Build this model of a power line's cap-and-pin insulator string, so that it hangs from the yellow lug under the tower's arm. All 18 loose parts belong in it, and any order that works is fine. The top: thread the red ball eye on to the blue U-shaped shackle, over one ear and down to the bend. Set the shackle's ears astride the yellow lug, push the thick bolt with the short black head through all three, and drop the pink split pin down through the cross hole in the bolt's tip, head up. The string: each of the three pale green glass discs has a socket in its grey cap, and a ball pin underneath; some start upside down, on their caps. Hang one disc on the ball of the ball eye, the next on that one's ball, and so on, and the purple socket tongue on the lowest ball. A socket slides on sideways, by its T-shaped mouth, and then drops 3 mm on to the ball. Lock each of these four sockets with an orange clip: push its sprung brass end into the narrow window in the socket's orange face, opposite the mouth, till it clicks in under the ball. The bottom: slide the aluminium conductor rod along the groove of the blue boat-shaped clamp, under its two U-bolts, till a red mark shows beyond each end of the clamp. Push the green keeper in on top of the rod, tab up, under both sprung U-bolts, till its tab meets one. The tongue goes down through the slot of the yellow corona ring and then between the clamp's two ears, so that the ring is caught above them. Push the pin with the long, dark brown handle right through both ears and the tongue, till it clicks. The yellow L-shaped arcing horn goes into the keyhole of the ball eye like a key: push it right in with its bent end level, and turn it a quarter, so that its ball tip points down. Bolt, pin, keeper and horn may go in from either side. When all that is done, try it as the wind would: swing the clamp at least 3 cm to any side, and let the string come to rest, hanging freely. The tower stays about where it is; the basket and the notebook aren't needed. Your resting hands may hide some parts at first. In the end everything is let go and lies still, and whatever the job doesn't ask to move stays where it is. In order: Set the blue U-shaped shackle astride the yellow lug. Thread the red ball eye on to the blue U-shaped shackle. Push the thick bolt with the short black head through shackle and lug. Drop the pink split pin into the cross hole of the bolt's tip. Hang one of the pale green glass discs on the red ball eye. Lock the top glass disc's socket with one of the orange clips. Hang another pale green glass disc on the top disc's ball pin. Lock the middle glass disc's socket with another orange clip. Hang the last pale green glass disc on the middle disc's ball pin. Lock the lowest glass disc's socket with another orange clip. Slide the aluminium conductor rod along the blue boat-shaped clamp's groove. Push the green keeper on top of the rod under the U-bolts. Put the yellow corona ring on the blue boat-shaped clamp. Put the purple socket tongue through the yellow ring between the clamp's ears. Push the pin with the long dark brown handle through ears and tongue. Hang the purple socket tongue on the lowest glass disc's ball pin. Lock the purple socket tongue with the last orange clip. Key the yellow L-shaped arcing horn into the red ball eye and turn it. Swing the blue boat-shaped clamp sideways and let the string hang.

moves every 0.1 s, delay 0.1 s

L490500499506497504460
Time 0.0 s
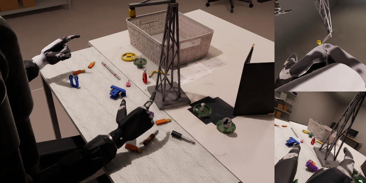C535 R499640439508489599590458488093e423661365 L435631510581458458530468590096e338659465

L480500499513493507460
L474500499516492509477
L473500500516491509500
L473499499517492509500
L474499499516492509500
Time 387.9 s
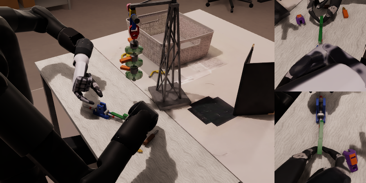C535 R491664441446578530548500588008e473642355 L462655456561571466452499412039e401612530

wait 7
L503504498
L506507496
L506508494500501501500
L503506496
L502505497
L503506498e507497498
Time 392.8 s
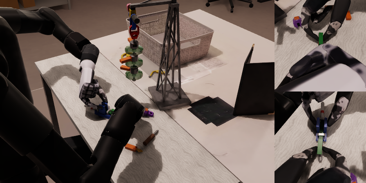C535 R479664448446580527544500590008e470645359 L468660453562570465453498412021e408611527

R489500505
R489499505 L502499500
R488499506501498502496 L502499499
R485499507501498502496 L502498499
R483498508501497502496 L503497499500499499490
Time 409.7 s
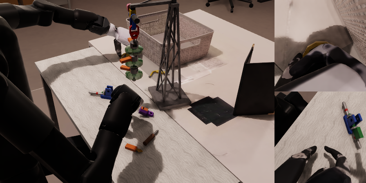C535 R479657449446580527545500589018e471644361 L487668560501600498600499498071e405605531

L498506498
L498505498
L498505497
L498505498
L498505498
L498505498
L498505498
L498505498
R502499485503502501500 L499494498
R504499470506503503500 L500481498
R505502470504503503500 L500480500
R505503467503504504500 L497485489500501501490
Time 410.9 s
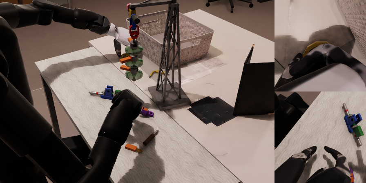C535 R481656441445577533548497588018e468645355 L487666558499600498600501496071e403603532

R503496465506504504500 L493493476498502503490
R504496465505505503500 L493497470497504503490
R502496465504505504500 L491495469498504503490
R500492466504505504500e486493464 L488492469499504503490
R500490466504505503500e485491464 L488490467499504503490
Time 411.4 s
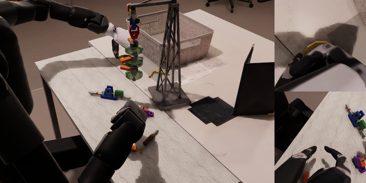C535 R481652429442569543553491585018e462645342 L484664546494600495599506491071e400600534

R499490467503504503500 L486487468499504503490e488486506
R499488471504504503500 L484485468500505503490
R498487473504504504500 L483483471501505503490
R498494483502503502500 L481481472501504502490
R499501492 L480480473502504501490
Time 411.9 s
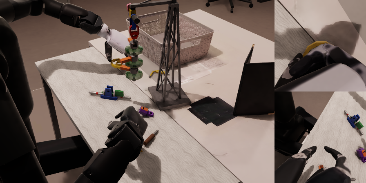C535 R482644415442562552559488580018e457642329 L476659528487599495598512483071e394595537

R499501498 L480480473502504501490
L481481472502504501490
L482481471503504500490
L483482471503504500490e494501501
L488483468503505500490e500507499
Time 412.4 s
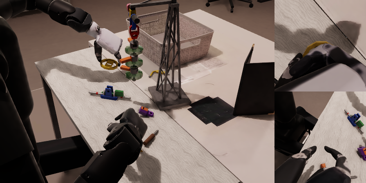C535 R481645415442562552559488580018e456641328 L468652515484599499596515478071e391591538

L494485464502504498490
L495488461501504499490
L497492473500504499490
L498490475500504498490e508517496
Re502497497 L496489471500502498490e510525493
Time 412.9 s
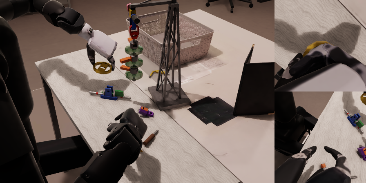C535 R481645415442562552559488580018e456641328 L464646501485599504595516473071e395596536

Re502497497 L494489461498503498490
L501498459497503495490
L510504464496502492490
L509511467494501494490
L508514478495498496490e506542480
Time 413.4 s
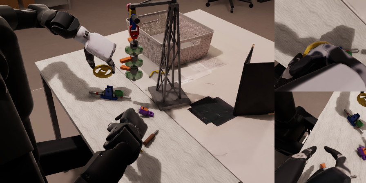C535 R481645415442563553560488579018e456641327 L466645487493600503595507469071e400610531

L508514488496496496490
L506514492497497498490
L505512496498497499490
L505507498499497498490e497528484
L503507499e495529484
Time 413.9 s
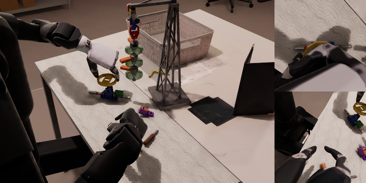C535 R481645415442562553559488579018e456640327 L471650482500600500596500473071e402623525

L499509498
L498509500
L500508501e494516490
L501506501e494517489
L499504500
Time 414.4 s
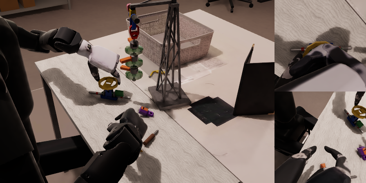C535 R481645415442562553559488579018e456640327 L471653481500600499596500473071e400631520

L499502501
L500499503
L500499503
L500499503
L500499503
L500499502
hold
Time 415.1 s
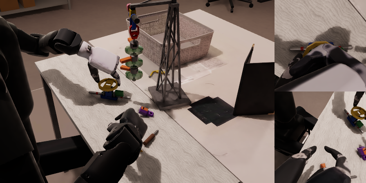C535 R481645415442562553559488579018e456640327 L471654480500600498597500474071e399634519

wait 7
L500502502
L500504503
L501505502
L500506502e496509494
L500506500e496511492
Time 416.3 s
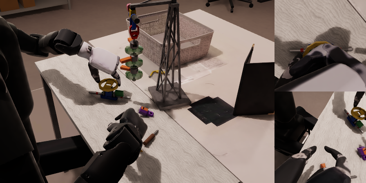C535 R481645415442562553559488579018e456640327 L471655482500600500597500474071e398635518

L500506498
L500505497
L500502498
hold
hold
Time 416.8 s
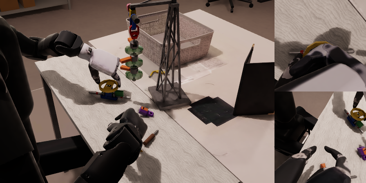C535 R481645415442562553559488579018e456640327 L471657482500600499597500474071e397637517

hold
L500500499500501500518
L500500499500501500518
L500500500500500500509
hold
hold
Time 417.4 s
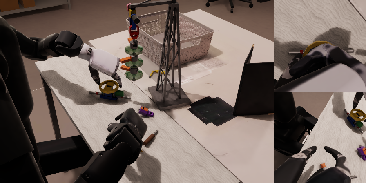C535 R481645415442562553559488579018e457640328 L471657482500600499597500474077e397637517

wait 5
R510504511497497496522 L498492501
R519508521494494491522 L496484502
R520503521496495491513 L497484502
R521499524496494489505 L496480503499500498500
R523503527493493487500 L491477503497500499500
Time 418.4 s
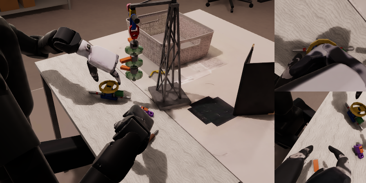C535 R487648420446571545554488583036e464639333 L469653482499600499596500474077e398635518

R518499523495495491500 L494480503498499498500
R518497526496494490500 L494492502493499496500
R520502529493493488500 L490502498487501495500
R514499524495494491500e524486521 L489506501490500497500
R514495526496494490500e524484522 L487507504489498497500e466517495
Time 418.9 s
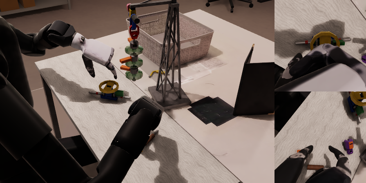C535 R496651432456585530543490590036e476635346 L466648481505599485596491474077e390635520

R518499527493494486500 L485504500486499494500e460521491
R518503532492494484500 L481503503484497492500
R511505535492493485500 L479503505484497493500
R505508535492492485500 L478500508485496493500
R503508534492492485500 L477497510486495492500e451516482
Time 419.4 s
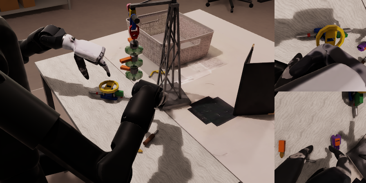C535 R502656443474596515534495594036e484630357 L460646481518591462594473479077e374642517

R500502523496495491500 L484499507491496496500e469514483
R500500521496495492500e508491520 L484498507491495495500
R503504520494495489500e508490521 L485492505490496493500
R504502518495496490500 L484494507492496494500
R501497513499498495500 L486496507494497496500
